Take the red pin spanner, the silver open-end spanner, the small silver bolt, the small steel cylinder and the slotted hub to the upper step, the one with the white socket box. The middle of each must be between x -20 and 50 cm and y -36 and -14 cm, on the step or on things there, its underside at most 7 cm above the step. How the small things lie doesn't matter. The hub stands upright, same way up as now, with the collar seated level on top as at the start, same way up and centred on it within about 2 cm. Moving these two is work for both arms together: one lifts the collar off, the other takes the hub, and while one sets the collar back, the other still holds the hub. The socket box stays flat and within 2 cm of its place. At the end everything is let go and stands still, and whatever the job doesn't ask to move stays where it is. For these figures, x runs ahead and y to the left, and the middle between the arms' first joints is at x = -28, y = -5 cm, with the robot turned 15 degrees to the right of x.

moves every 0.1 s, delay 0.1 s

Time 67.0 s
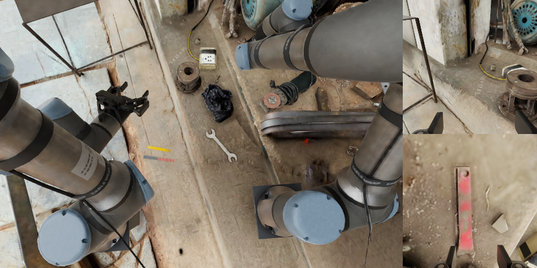C576 R561705396481594528417500445050 L453691342536537585592500461081

R511507502
R505504502
R503502501
hold
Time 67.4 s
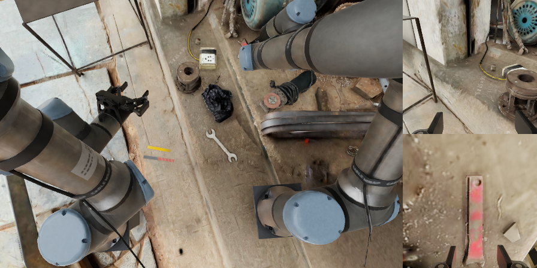C576 R565707397481594528416500445050 L453691342536537585592500461081

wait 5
R499506501
R498513503
R497520505
R495525507
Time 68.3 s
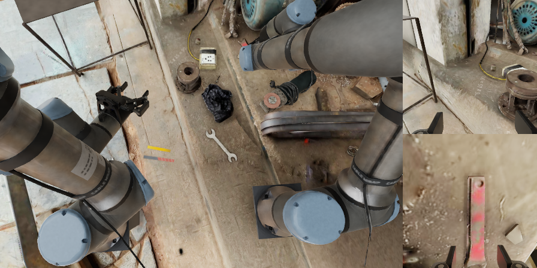C576 R565709397481594528416500445050 L453691342536537585592500461081

R495523506
R496519505
R497513504
R498508502
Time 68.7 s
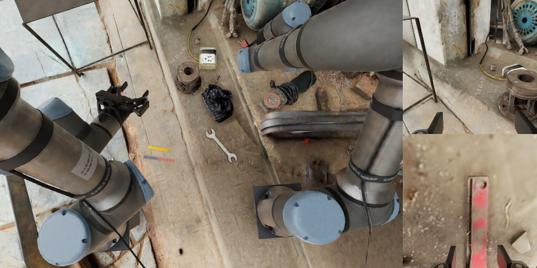C576 R564714398481594528416500445050 L453691342536537585592500461081

R499504501500499500460
R499502501500499500460
R499501500500499500460
hold
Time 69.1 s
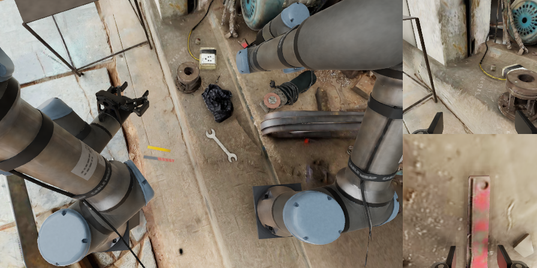C576 R564715399481594528417500445046 L453691342536537585592500461081

R499500500500500500460
R500500500500500500472
R500494499500500500472
R501487498500500500472
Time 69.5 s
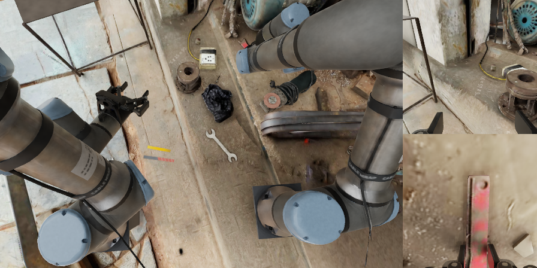C576 R564715399481594528417500444029 L453691342536537585592500461081

R501484498
R502481497
R502486497
R502490498
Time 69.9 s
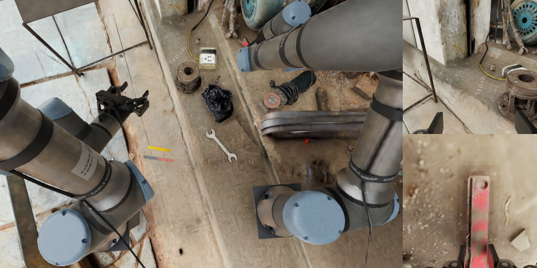C576 R564712399481594528417500444029 L453691342536537585592500461081

R501494499
R501496499
R501497499
R501498499
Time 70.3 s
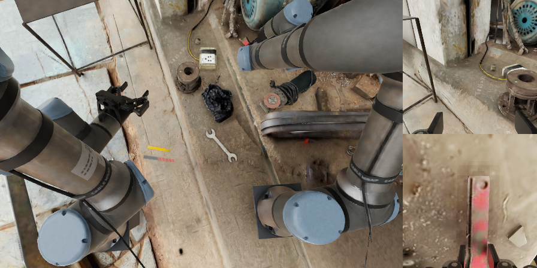C576 R564711398481594528417500444029 L453691342536537585592500461081

hold
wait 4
R494496498
R488491497
R474480493
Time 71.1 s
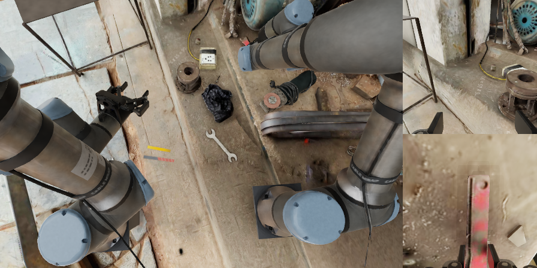C576 R564710398481594528417500444029 L453691342536537585592500461081

R461471489
R443473493500503500490
R429477497500504500490
R414489506500507500490
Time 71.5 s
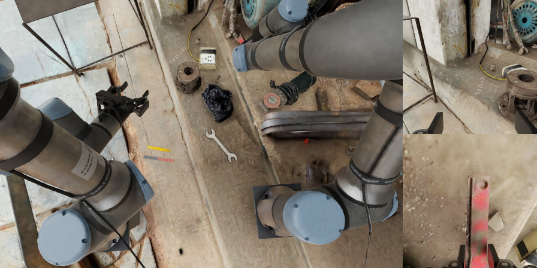C576 R556705396481594528417500445029 L453691342536537585592500461081

R404498513500509500490
R397505519500510500490
R393511521500511500490
R391514523500512500490
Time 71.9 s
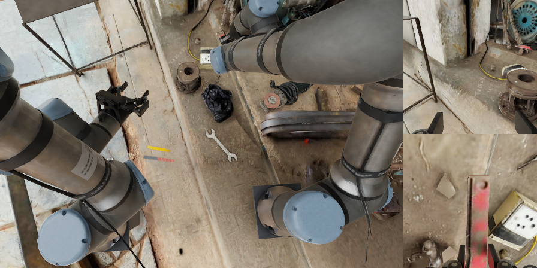C576 R534703399483594530413500451029 L453691342536537585592500461081

R390515523500512500490
R393515523500512500490
R395515522500511500490
R407518521500510500490
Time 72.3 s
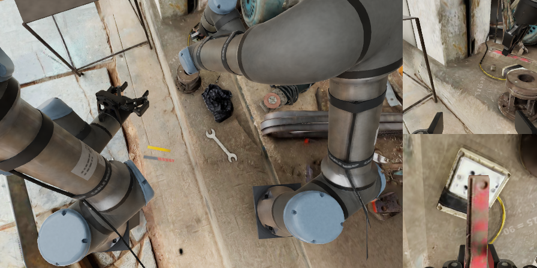C576 R508706405486594531409500459029 L453691342536537585592500461081

R418521521500509500490
R438534521500506500490
R455545522500504500490
R472550518
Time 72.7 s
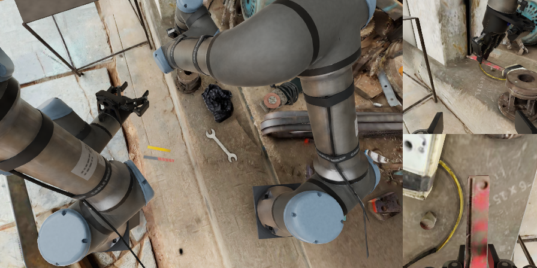C576 R489711410488594532406500466029 L453691342536537585592500461081

R483551513
R491542509
R495534505
R497522502500500500518
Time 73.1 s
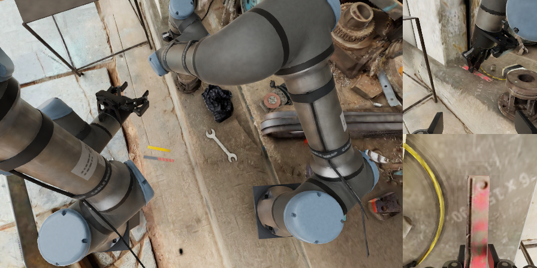C576 R484722413489594532405500468029 L453691342536537585592500461081

R498514501500500500518
R498508501500500500518
R498505500500500500518
R499503500500500500518
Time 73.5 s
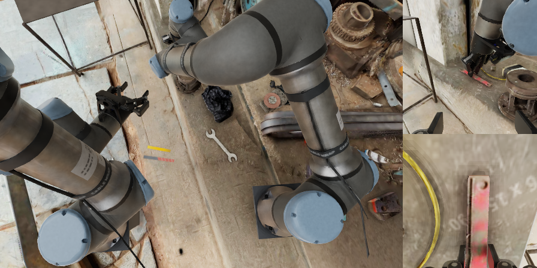C576 R483726414489594532405500468035 L453691342536537585592500461081

R499502500
hold
hold
hold
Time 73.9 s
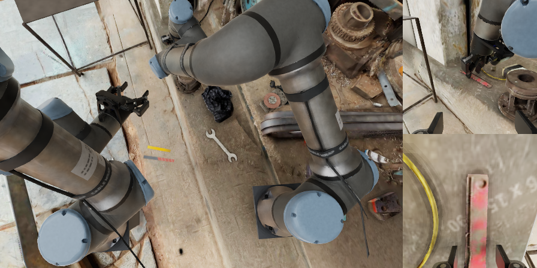C576 R483727414489594532405500468046 L453691342536537585592500461081

hold
R501493499
R501487497
R502473495500500500512
R502459493500500500512
R503448493500500500528
R503441492500500500528
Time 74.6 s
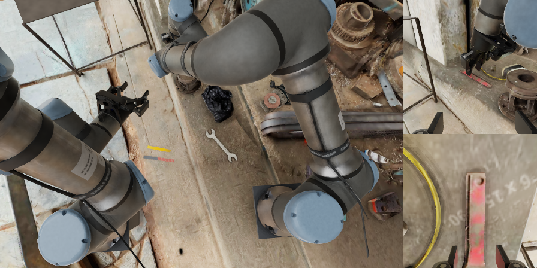C576 R483722413489594532405500468049 L453691342536537585592500461081

R503443493500500500533
R503448493500500500526
R502459495500500500523
R502469496500500500514
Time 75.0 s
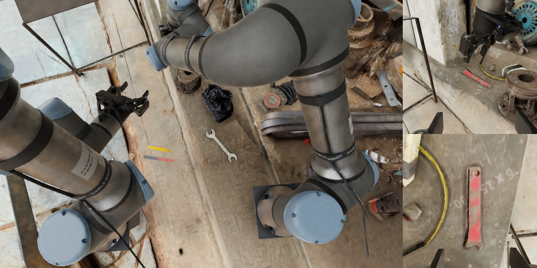C576 R484709412489594532405500468077 L453691342536537585592500461081

R502480497500500500509
R501487498
R501492499
R501495499
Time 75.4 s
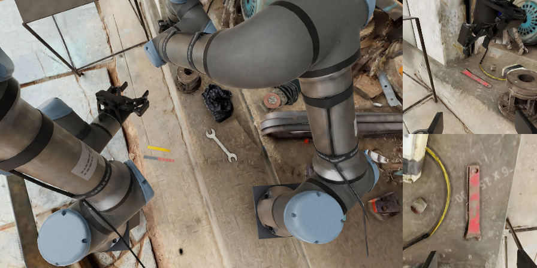C576 R484703411489594532405500468088 L453691342536537585592500461081

R501497499
R501498499
hold
hold
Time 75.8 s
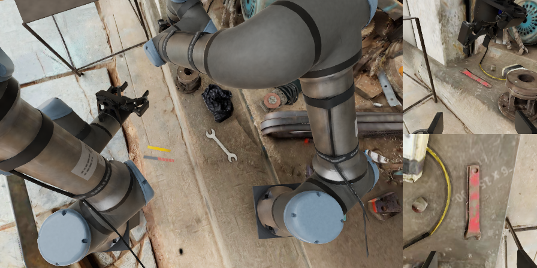C576 R484702411489594532405500468088 L453691342536537585592500461081

hold
hold
hold
hold
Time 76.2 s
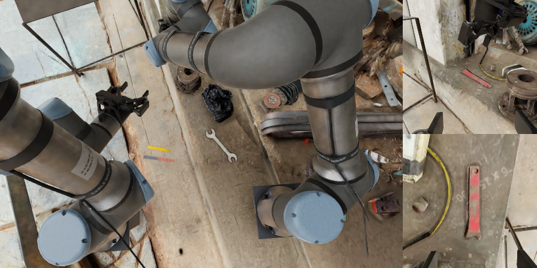C576 R484702411489594532405500468088 L453691342536537585592500461081

hold
hold
hold
hold
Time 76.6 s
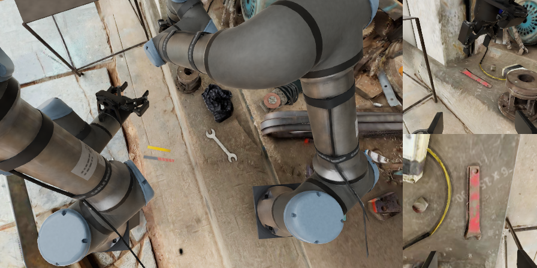C576 R484702411489594532405500468088 L453691342536537585592500461081

hold
hold
hold
hold
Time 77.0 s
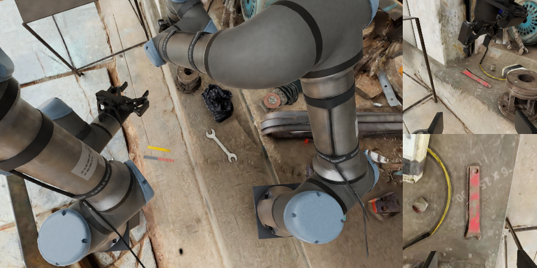C576 R484702411489594532405500468088 L453691342536537585592500461081

done
